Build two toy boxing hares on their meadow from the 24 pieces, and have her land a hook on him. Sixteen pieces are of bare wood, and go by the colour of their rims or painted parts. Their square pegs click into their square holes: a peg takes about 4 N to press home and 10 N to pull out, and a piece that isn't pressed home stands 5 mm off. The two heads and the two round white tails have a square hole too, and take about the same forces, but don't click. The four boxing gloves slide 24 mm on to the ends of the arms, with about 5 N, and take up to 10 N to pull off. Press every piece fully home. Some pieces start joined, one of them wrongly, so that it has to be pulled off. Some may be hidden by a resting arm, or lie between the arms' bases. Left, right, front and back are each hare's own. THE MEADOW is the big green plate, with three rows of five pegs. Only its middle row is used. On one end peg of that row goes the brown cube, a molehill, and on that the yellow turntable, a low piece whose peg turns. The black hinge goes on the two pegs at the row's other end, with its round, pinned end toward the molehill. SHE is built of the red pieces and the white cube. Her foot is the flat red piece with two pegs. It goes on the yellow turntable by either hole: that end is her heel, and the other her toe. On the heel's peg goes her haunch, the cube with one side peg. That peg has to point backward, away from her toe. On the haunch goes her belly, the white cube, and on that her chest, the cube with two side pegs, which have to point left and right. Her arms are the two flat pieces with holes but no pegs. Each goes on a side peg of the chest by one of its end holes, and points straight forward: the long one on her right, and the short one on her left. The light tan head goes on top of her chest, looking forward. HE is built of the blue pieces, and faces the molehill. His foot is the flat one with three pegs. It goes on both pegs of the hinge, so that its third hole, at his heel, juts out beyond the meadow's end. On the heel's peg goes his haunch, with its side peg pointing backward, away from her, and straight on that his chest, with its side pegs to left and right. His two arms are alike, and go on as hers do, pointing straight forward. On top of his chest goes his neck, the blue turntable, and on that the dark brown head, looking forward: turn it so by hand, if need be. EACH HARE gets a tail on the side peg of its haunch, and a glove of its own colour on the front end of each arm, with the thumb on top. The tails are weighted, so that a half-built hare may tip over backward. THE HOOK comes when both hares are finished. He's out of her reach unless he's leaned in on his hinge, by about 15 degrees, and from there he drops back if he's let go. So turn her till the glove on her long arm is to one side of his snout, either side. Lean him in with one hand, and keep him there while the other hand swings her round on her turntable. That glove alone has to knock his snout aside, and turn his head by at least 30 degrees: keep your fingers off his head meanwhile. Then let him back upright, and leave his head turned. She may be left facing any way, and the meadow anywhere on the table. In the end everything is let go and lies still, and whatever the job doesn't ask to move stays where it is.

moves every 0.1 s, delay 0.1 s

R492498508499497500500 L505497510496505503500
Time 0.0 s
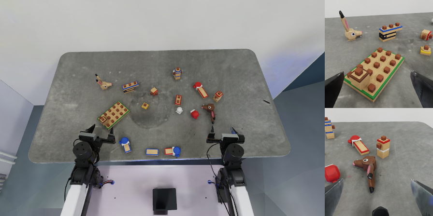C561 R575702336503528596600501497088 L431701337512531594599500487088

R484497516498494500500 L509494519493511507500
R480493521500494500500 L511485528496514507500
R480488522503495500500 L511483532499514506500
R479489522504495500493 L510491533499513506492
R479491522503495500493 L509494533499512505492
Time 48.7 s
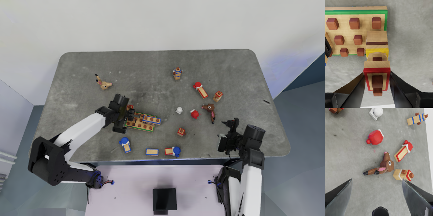C561 R570692329472567569514432572065 L458708358511586551402499522030

L500503501
L500505500
L500506500
L500504500
L500502500
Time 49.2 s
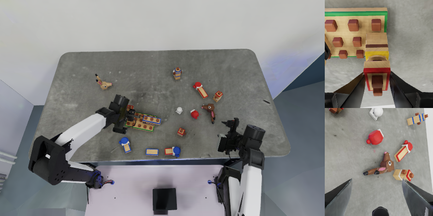C561 R570692329472567569514432572065 L457709358510585551402499522030

hold
hold
L499510496498500500490
L497518494497500500490
L497519493496500501490
L497516492495501501490
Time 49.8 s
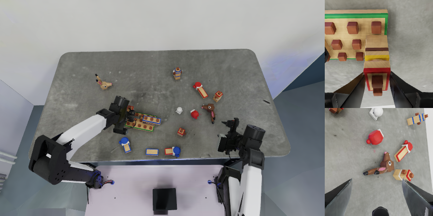C561 R570692329472567569514432572065 L457711358511585552402499521030

L497517491494501502490
L497516491495501502490
L497516491494500501490
L499506496497500500490
L501496500500500499490
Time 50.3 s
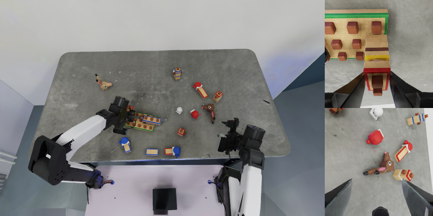C561 R570692329472567569514432572065 L457711358511584553402499522031

L501498500
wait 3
R493504508496495497500 L500500499499500500524
R486508517492490494500 L500501499500500500524
R485509522492490491500 L500501500500500500519
R484509522493490490500
R483509522494490490500 L499493496
R482509522494490490500 L498485491
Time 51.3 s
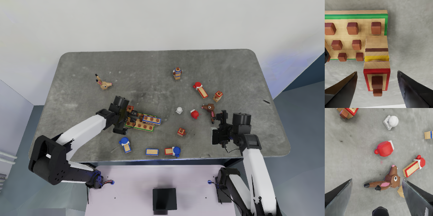C561 R562697336469578554493441581065 L457711358511585552402499522053

R482509521494490490496 L497476485
R481509521494489490500 L496472483
R481509521494489490500 L497482488
R482510521494489490500 L498494495
R482511520493489490500 L499500498
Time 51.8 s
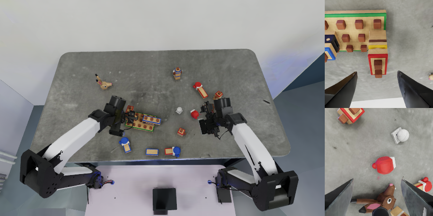C561 R552702346472588539470454584062 L456702353512584552403500523053

R482512519492488490500
R482512518492488490495
R482512517492488490495
R482513517492488490500
R483513517491488490500
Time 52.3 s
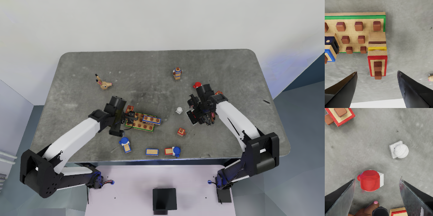C561 R542706357480595524449469580057 L456702352511585552403499522053

R484513516491488490500
R484512514492488490500
R486512512492489490500
R489511509492490491500
R492510507493492493500
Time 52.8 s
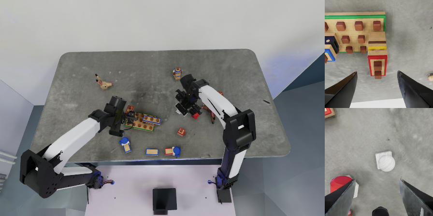C561 R533711366490599511433485572057 L456702352511585552402499522053

R495508503494494494500
R496508502495495495500
R497509501495495495500
R497509500496495496500
R498508500496496496500
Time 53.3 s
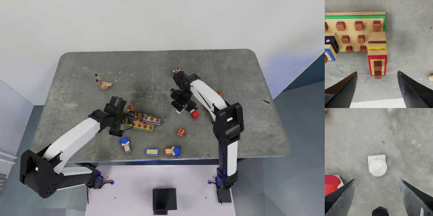C561 R529713370496600505426494567057 L456702352511585552402499522053

R498507501496496496500
R498508501496496496500
R498507499496496496500
R500505497497498497500
R502504496497499498500
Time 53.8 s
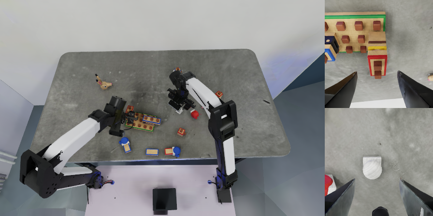C561 R527715371499600502423498564057 L456702352511585552402499522053

R503504497
R503504497
R503504497
R502503498
R502502499
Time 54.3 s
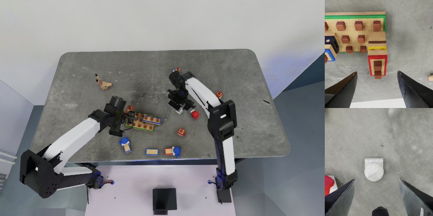C561 R527716371500600500423500563057 L456702352511585552402499522053

hold
hold
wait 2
R500512500
R500523499
R500527500
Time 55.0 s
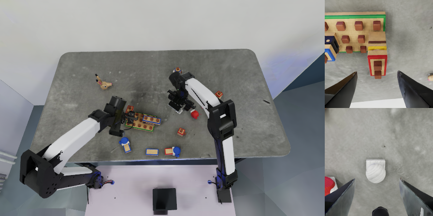C561 R528718370501600499422501563057 L456702352511585552402499522053

R499523502501499500500
R499515502
R499511501
R499506501501500500486
R499503501501500500486
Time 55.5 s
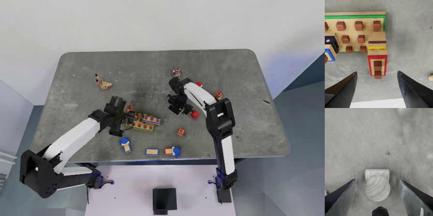C561 R528727370501600499422501562054 L456702352511585552402499522053

R499501500500500500460
R499501500500500500460
R499501500500500501470
R499500500500500501470
R499500500500500501470
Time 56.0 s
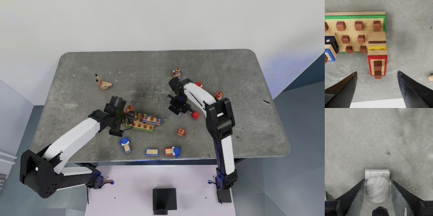C561 R528727370501600499422501563031 L456702352511585552402499522053

hold
R499489500 L511498499497494498500
R499479499 L522496497493489496500
R500466497501500501490 L525496495492486496500
R501459495 L522498493492485497500
R501466494501500501490 L515499494494488498500
R504471486503499503490 L513501495495489499500
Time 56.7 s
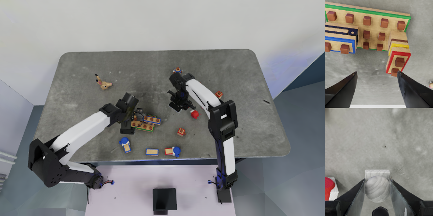C561 R528716370500600501422499562031 L467699351508588546400505507053

R506471479506499505490 L515501495496489499500
R506467477508499506490 L517501494495489498500
R502477486506499505490 L510501496496492498500
R503481484506499505490 L510503496496492499500
R506479478507499505490 L515504495496491499500
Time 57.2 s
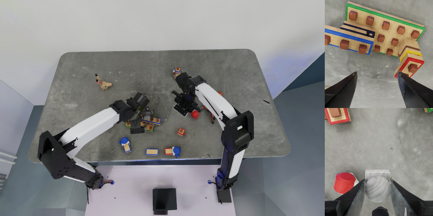C561 R531704361493599509422489561031 L474698350504590542401508492053

R507471474509499507490 L518504494495490498500
R504479483506499506490 L511503495496492499500
R504481483506499505490 L511505495496492499500
R506478479507499506490 L514507495496491499500
R507471475509499507490 L517508494495490498500
